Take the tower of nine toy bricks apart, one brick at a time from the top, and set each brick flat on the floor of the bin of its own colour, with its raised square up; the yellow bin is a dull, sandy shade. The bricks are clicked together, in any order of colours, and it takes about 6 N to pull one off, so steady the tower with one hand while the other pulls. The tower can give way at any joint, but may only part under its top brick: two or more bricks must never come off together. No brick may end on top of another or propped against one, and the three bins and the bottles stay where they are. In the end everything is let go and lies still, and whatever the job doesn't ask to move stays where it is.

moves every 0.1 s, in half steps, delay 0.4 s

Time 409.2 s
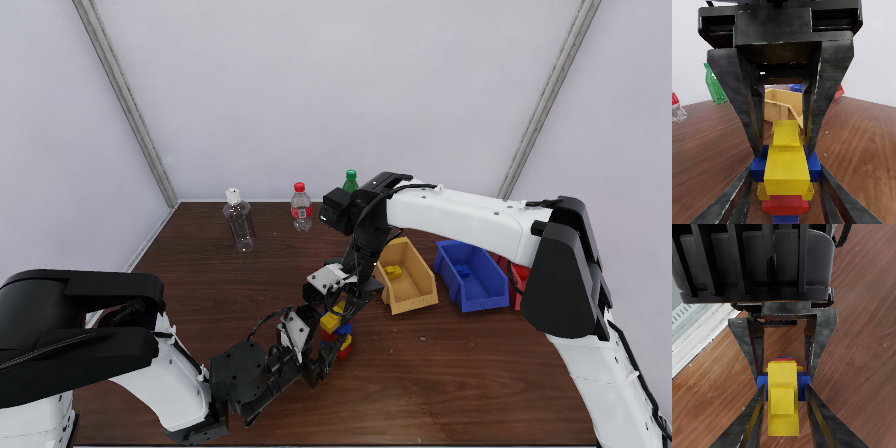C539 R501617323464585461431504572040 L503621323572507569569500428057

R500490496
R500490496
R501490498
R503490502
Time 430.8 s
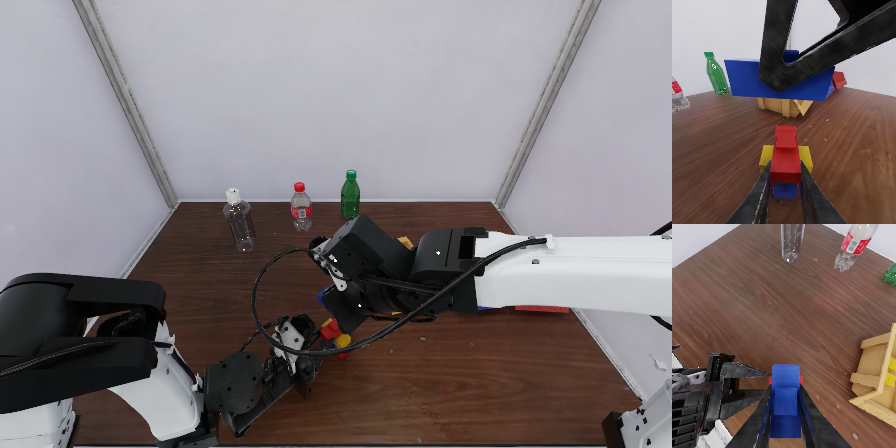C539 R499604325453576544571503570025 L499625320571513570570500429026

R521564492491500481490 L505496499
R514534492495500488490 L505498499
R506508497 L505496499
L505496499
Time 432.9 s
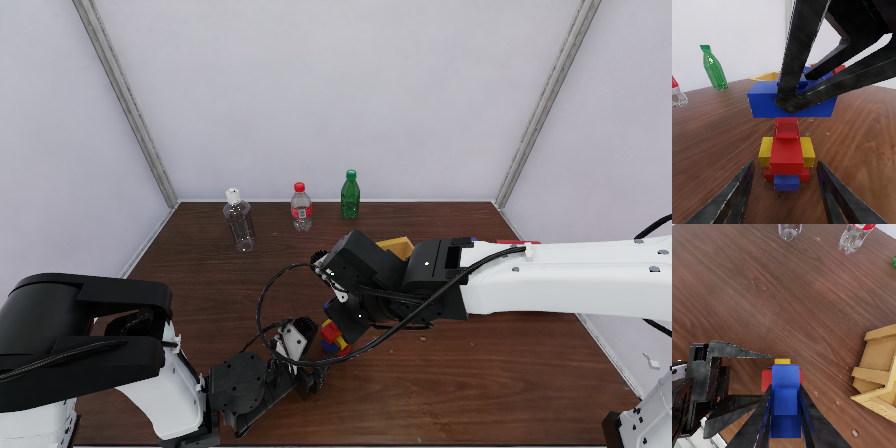C539 R504615325462583541571498570025 L499629321570517569570502429064

R567490521494458494490 L509476508504500489500
R568494519493456491490 L513488510502500492500
R567494516492454493490 L514498511
R568490515494454494490 L515508514
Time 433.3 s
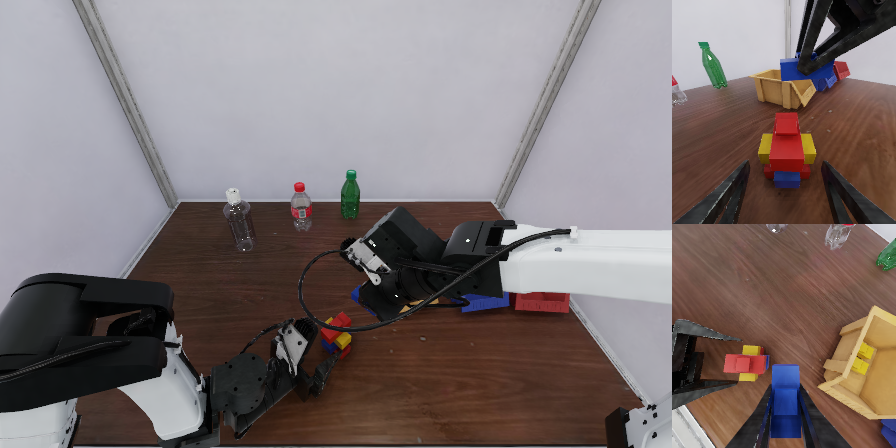C539 R517612332461584538566496575025 L499629321570517569570502429071

R566486514493452496490 L512520514
R565482515495452497490 L511526513499502502500
R562478518494452499490 L511524513
R558474523496452500490 L510516511
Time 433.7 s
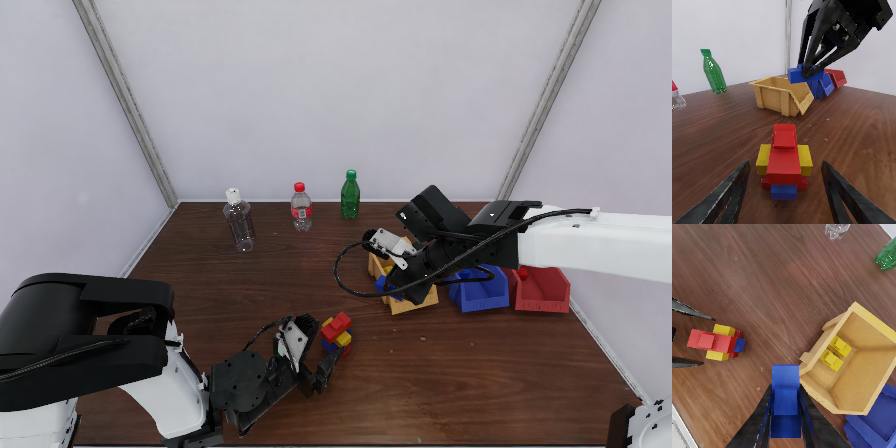C539 R530613339462587531555495583025 L501627321571513569570500428071

R557476525496452500490 L509510505
R562488525492452498490 L505506503
R566496523490450497490 L503504502
R566496523489450496490 L503506502
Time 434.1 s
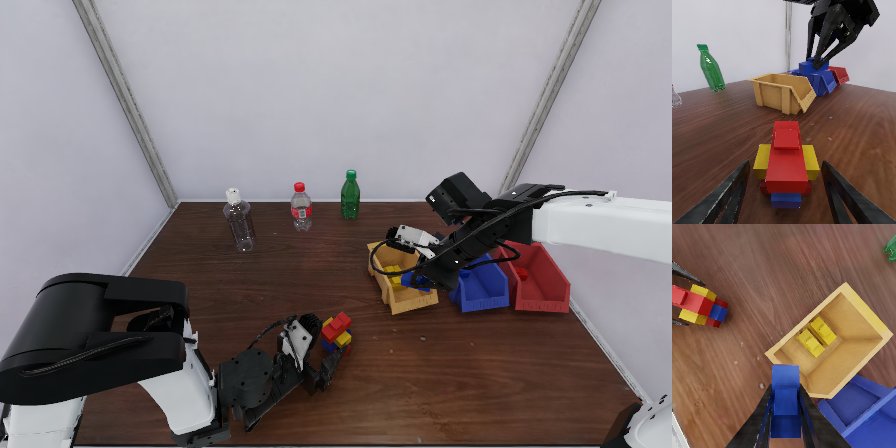C539 R543613344463590522542495591025 L502630323571514569570500428071

R564494521489450498490 L503506502
R564494521489452498490 L503506502
R562494518488454500490 L501504503
R539494505489464503490
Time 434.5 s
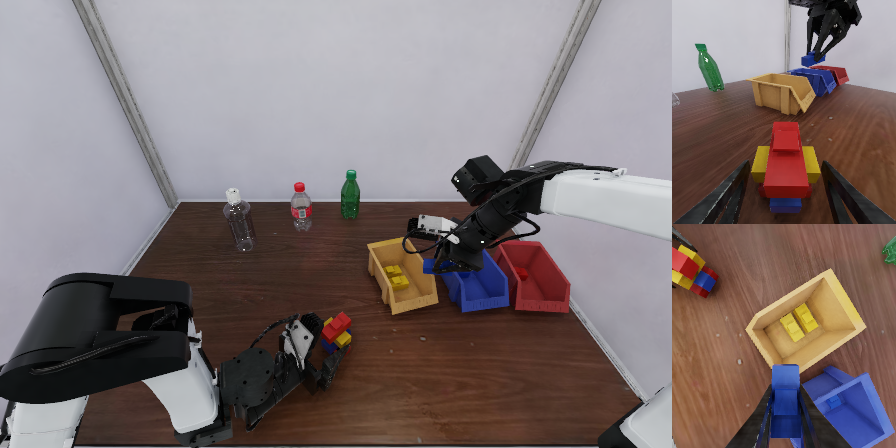C539 R556612352465592515526494596025 L503630323571514569569500428071

R529496498491468504490
R522496494490472506490
R519496500491476507490
R519498504491482507490
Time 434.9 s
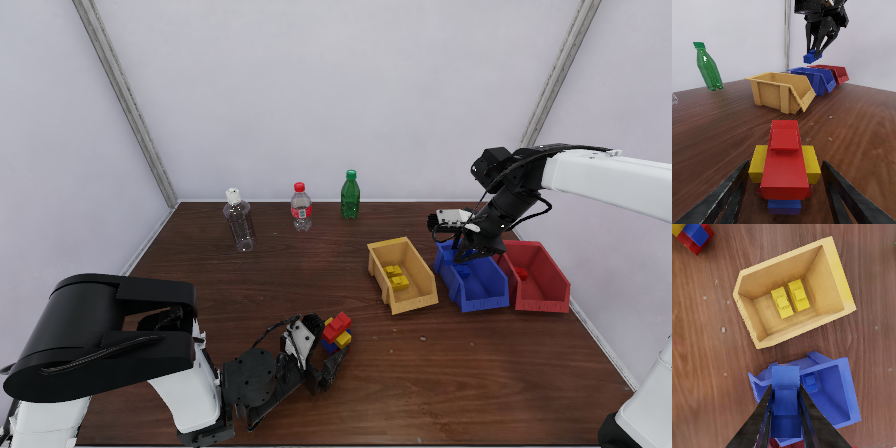C539 R569612359468595507508495600025 L503631324571514569569500428071

R514500499491484507490
R510498499491486507490
R509498501491488507490
R509500501492490505490
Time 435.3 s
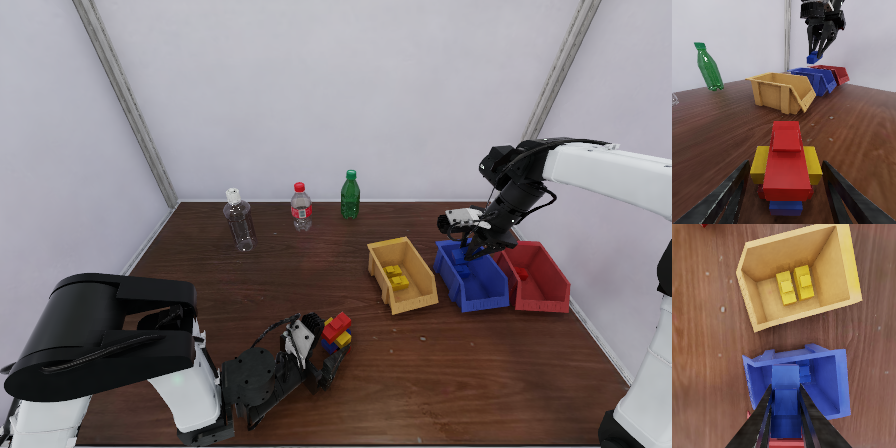C539 R574613360470595502497497600025 L503631324571514569569500428071

R508500498492490505490
R508500498492492505490
R509500501494492506490
R511500502494494506490
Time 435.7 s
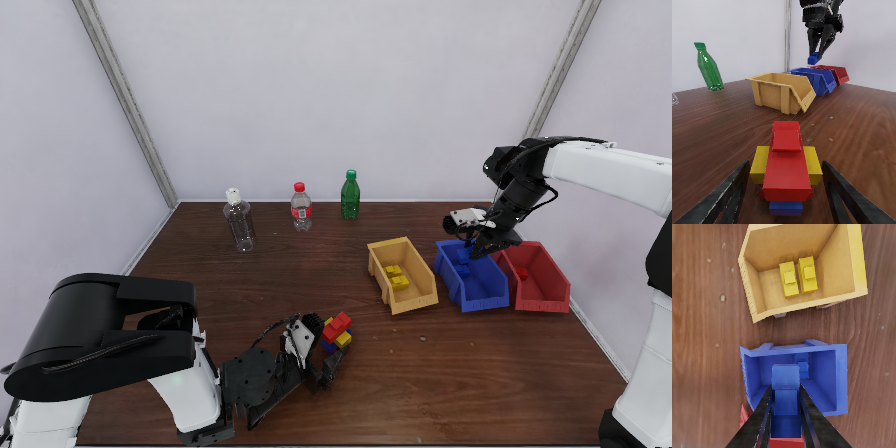C539 R577614362471596500491498600025 L503631324571514569569500428071

R505500499494494506490
R502498497492496505490
R496496495494498506490
R496494495494498506490
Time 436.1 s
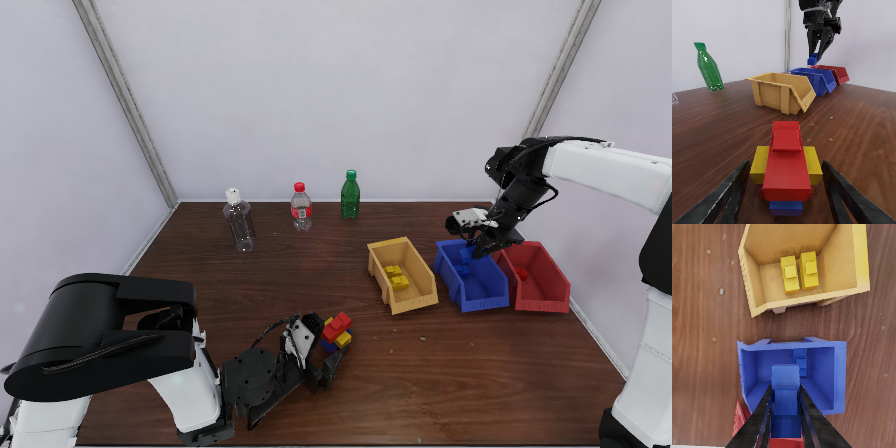C539 R579614363471596499488498599025 L503631324571514569569500428071

R495496492494498506490
R497496494494498506490
R496496495494500506490
R495496497494500506490
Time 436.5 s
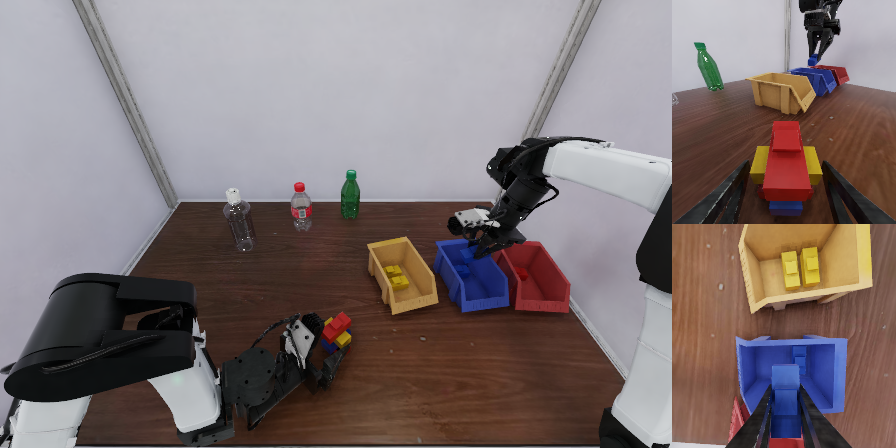C539 R580615363471596498486498599025 L503631324571514569569500428071

R493496496497500505490
R493498496
R495498497
R497500498
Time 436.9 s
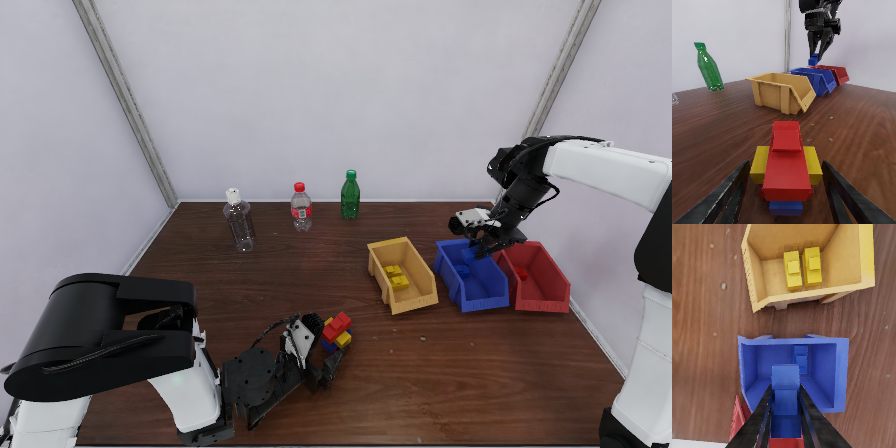C539 R580615363471596496486499599025 L503631324571514569569500428071

hold
hold
hold
R499518495500500500509
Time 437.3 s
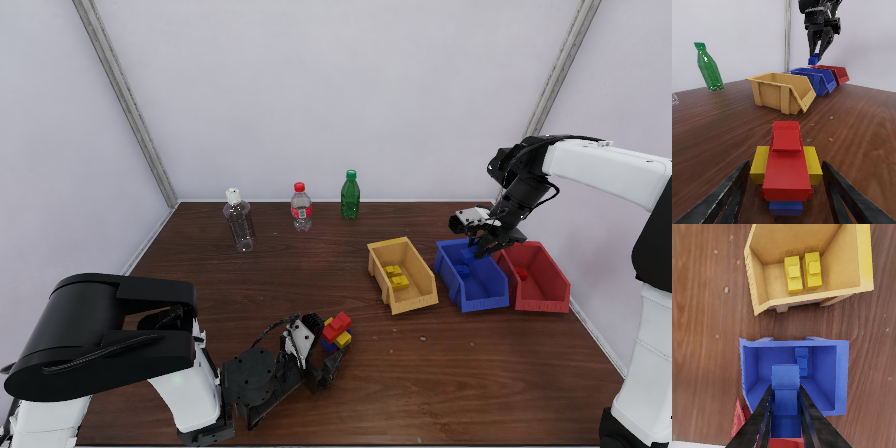C539 R580614363469595495485500599025 L503631324571514569569500428071

R499536490
R500556488499500502500
R499562495
R496556507509500505500
R496554514510500503500
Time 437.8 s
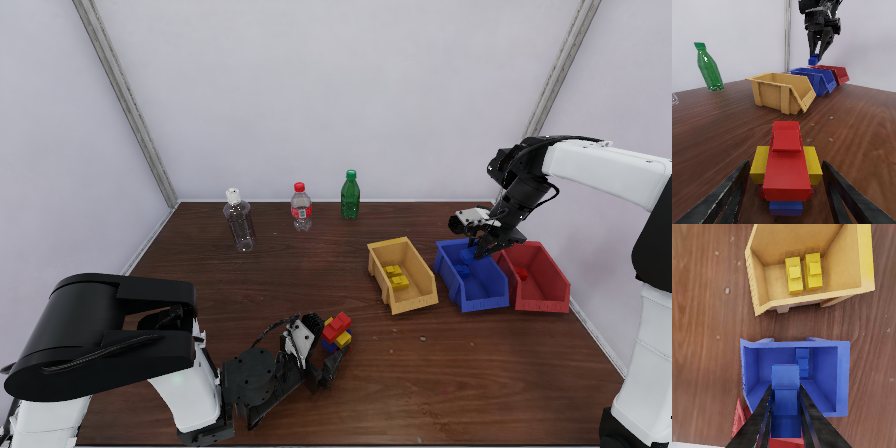C539 R580616362469595494485502599025 L503631324571514569569500428071

R497534517510500503500
R497528517509500501500
R499530513506500501500
R500538507
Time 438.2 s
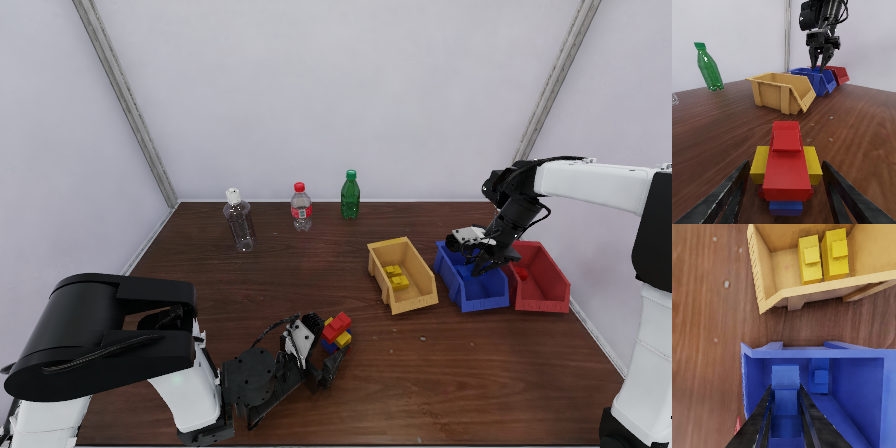C539 R580626359468594490486506599026 L503631324571514569569500428071

R500540504
R500540504
R501532503
R501530503
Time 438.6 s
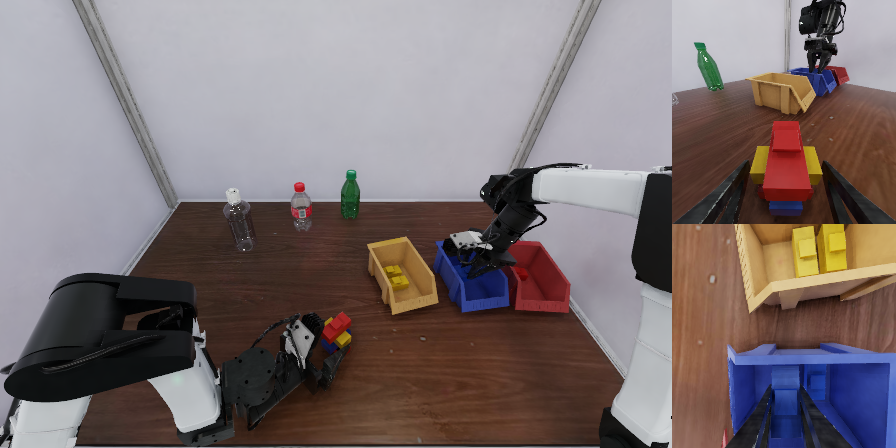C539 R579629360467594494485502599026 L503631324571514569569500428071

R501530503
R501532503
R502536501
R502532501
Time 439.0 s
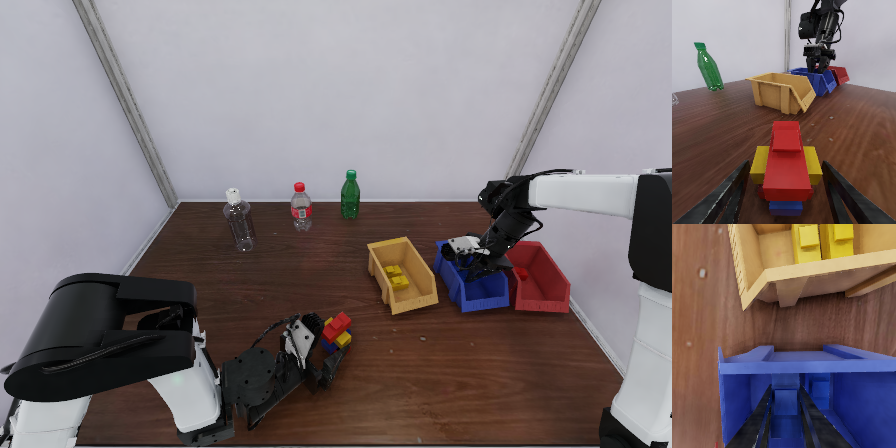C539 R579633361467594494485501599026 L503631324571514569569500428071

R503524499
R502518501
R501516498
R502516497
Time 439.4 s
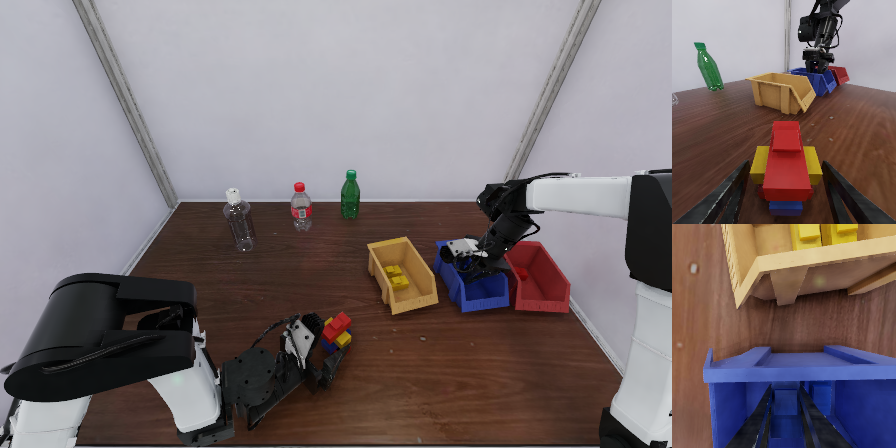C539 R579635361467594495485501599026 L503631324571514569569500428071

R502514497
R502514497
R503508499
R502504501
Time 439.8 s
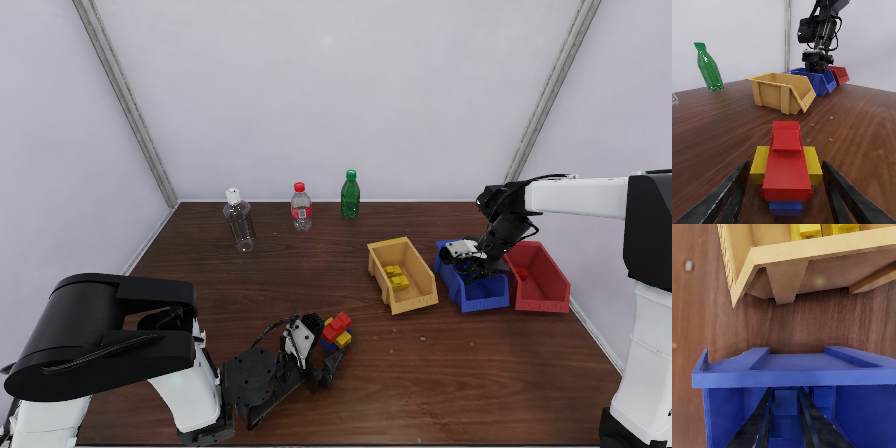C539 R579636362467594495485500599026 L503631324571514569569500428071

hold
hold
hold
hold
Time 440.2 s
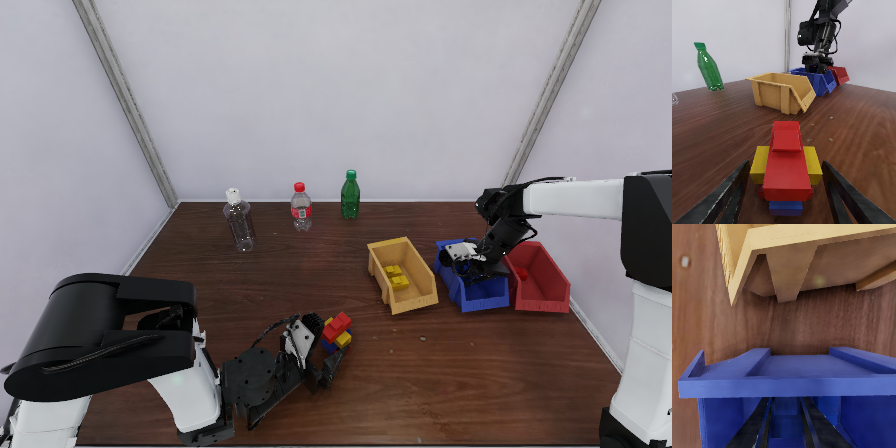C539 R579638361467594494485501599026 L503631324571514569569500428071

R498498499500500500514
hold
R498488503504500500500
R498480508506500501494
R497456512513500501495
R497432517522500502494
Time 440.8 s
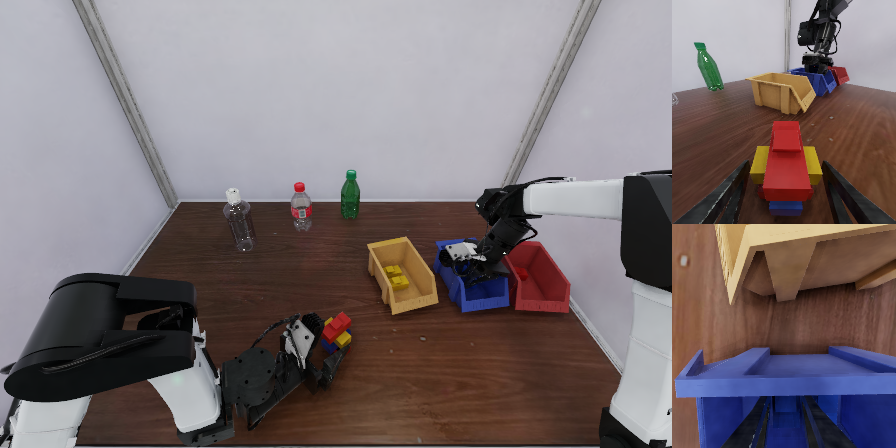C539 R579638361467594494486501599034 L503631324571514569569500428071

R499396506522500502500
R501362494520500502500
R492364482512498503500
R485376475508496502500
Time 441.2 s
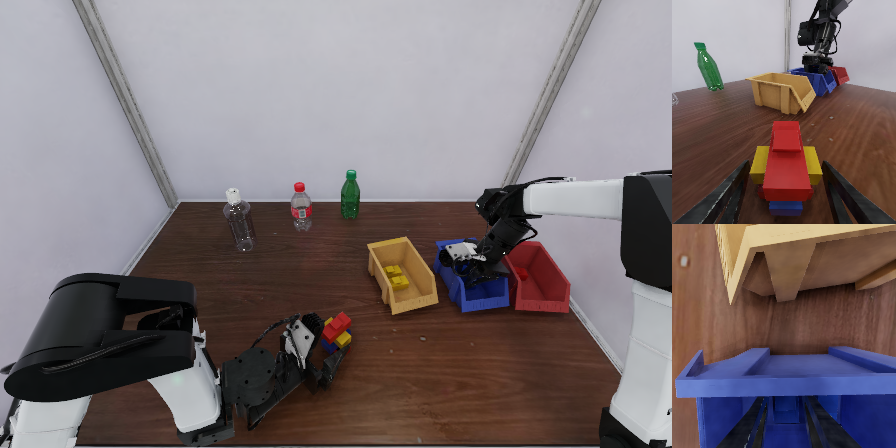C539 R579638361467594494486501599034 L503631324571514569569500428071

R466406466502492504500
R453426458498488503500
R429440456499482506500
R414448456499480509500
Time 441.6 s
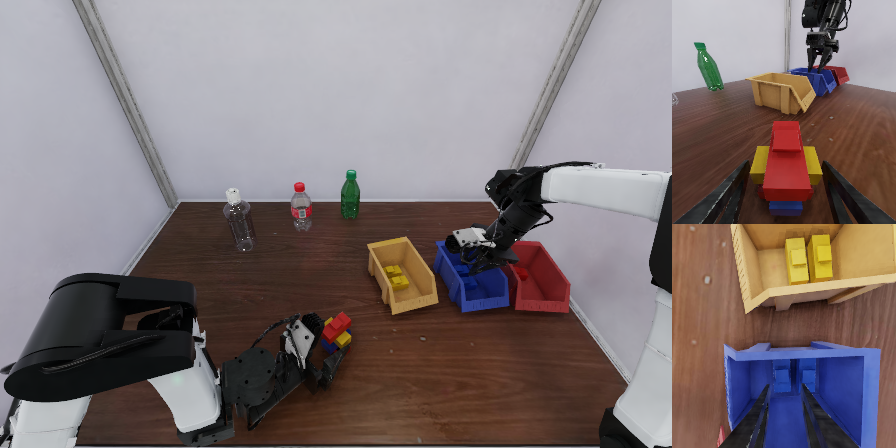C539 R579624362466594502485493599032 L503631324571514569569500428071

R412452457500482512500
R411454462500484512500
R410454463500486512500
R408456462500486512500
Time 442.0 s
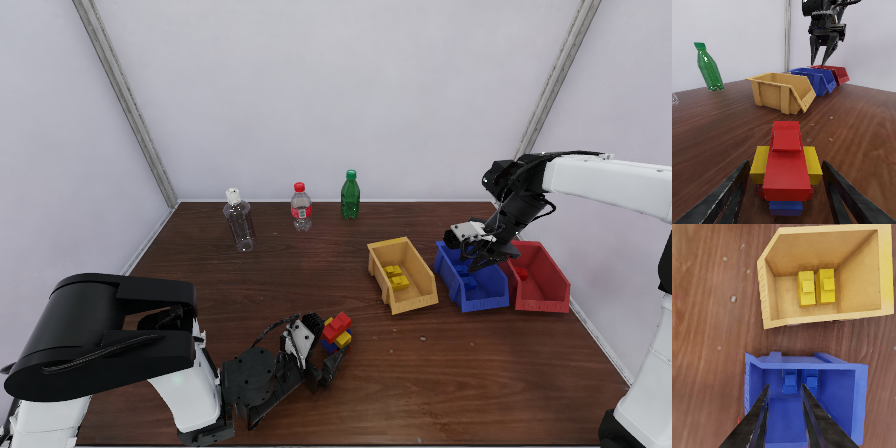C539 R573618356465594496479496598032 L503631324571514569569500428071

R406458463500484512500
R407462461499484513500
R407464464497486512500
R406470463495486513500
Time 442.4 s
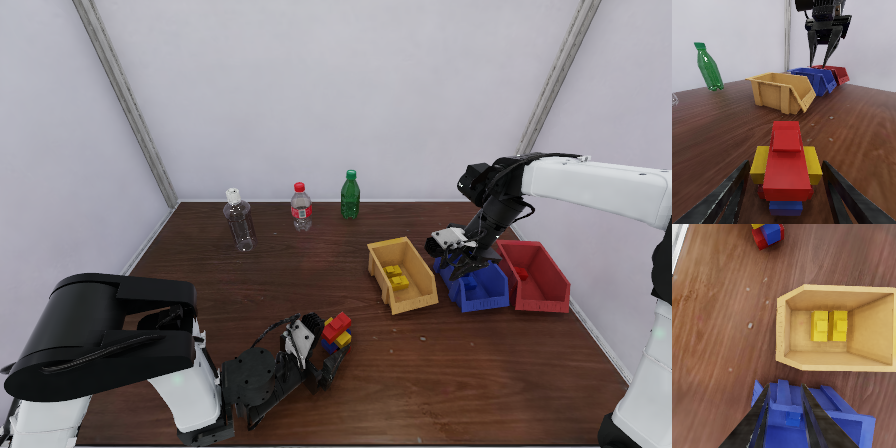C539 R560617350462592488468499595032 L503631324571514569569500428071

R406474463493486512500
R404480462491486511500
R405482460489486510500
R405482460489486510500
